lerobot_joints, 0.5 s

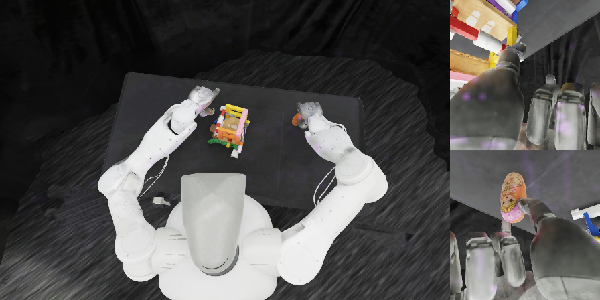R joints 107 -43 -63 76 -69 -21 -9, 564 -348 120, 21 -2 -98, -97 12 -21, 25, tips -44 -79 197, -44 -115 199, -24 -78 98, -3 -82 92, 18 -87 80. L joints 59 -32 29 86 -125 25 -12, 585 39 218, 34 -20 -92, 90 -19 38, 57, tips -51 61 200, -50 128 200, -25 75 101, -5 78 96, 15 80 86. Camera 42 -27 1288, 30 1 -96, 2 -100 -1
{"right_j1.pos": 106.5, "right_j2.pos": -42.7, "right_j3.pos": -63.3, "right_j4.pos": 75.8, "right_j5.pos": -68.8, "right_j6.pos": -20.7, "right_j7.pos": -8.9, "right_grip.pos": 27, "right_thumb_x.pos": -43.7, "right_thumb_y.pos": -79.4, "right_thumb_z.pos": 197.4, "right_index_x.pos": -44.0, "right_index_y.pos": -115.5, "right_index_z.pos": 199.3, "right_middle_x.pos": -23.6, "right_middle_y.pos": -78.0, "right_middle_z.pos": 98.2, "right_ring_x.pos": -2.6, "right_ring_y.pos": -81.6, "right_ring_z.pos": 91.9, "right_little_x.pos": 17.5, "right_little_y.pos": -86.7, "right_little_z.pos": 80.2, "left_j1.pos": 59.1, "left_j2.pos": -32.3, "left_j3.pos": 29.5, "left_j4.pos": 86.5, "left_j5.pos": -124.6, "left_j6.pos": 24.8, "left_j7.pos": -12.3, "left_grip.pos": 60, "left_thumb_x.pos": -51.0, "left_thumb_y.pos": 60.9, "left_thumb_z.pos": 199.9, "left_index_x.pos": -50.3, "left_index_y.pos": 128.0, "left_index_z.pos": 200.1, "left_middle_x.pos": -25.4, "left_middle_y.pos": 74.9, "left_middle_z.pos": 100.6, "left_ring_x.pos": -5.2, "left_ring_y.pos": 77.6, "left_ring_z.pos": 96.0, "left_little_x.pos": 15.2, "left_little_y.pos": 80.4, "left_little_z.pos": 85.8}

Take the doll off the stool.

{"right_j1.pos": 103.7, "right_j2.pos": -41.8, "right_j3.pos": -62.7, "right_j4.pos": 73.6, "right_j5.pos": -68.2, "right_j6.pos": -21.9, "right_j7.pos": -8.8, "right_grip.pos": 0, "right_thumb_x.pos": -43.9, "right_thumb_y.pos": -79.0, "right_thumb_z.pos": 197.5, "right_index_x.pos": -44.0, "right_index_y.pos": -115.5, "right_index_z.pos": 199.4, "right_middle_x.pos": -23.6, "right_middle_y.pos": -78.0, "right_middle_z.pos": 98.2, "right_ring_x.pos": -2.7, "right_ring_y.pos": -81.7, "right_ring_z.pos": 91.8, "right_little_x.pos": 17.5, "right_little_y.pos": -86.7, "right_little_z.pos": 80.2, "left_j1.pos": 59.1, "left_j2.pos": -32.3, "left_j3.pos": 29.5, "left_j4.pos": 86.5, "left_j5.pos": -124.6, "left_j6.pos": 24.8, "left_j7.pos": -12.3, "left_grip.pos": 62, "left_thumb_x.pos": -50.8, "left_thumb_y.pos": 61.3, "left_thumb_z.pos": 199.8, "left_index_x.pos": -50.3, "left_index_y.pos": 128.0, "left_index_z.pos": 200.1, "left_middle_x.pos": -25.4, "left_middle_y.pos": 74.9, "left_middle_z.pos": 100.5, "left_ring_x.pos": -5.2, "left_ring_y.pos": 77.6, "left_ring_z.pos": 96.0, "left_little_x.pos": 15.2, "left_little_y.pos": 80.5, "left_little_z.pos": 85.7}
